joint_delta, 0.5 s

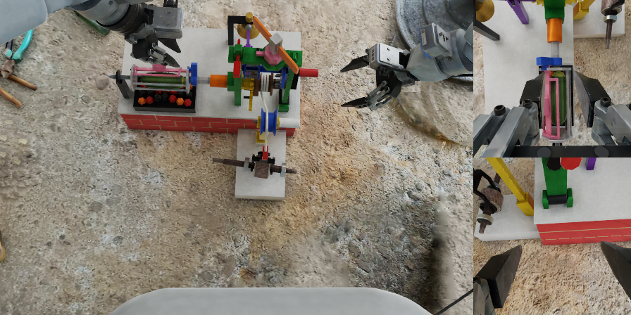R joints 4 44 -73 56 47 15 -57, 514 -207 207, 2 69 -72, 100 -5 -1, 74. L joints -39 -53 100 -80 -53 13 47, 527 118 323, 0 -40 -92, -100 5 -2, 27. Camera 104 12 1201, 26 0 -97, -1 -100 0

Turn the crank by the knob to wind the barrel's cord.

done
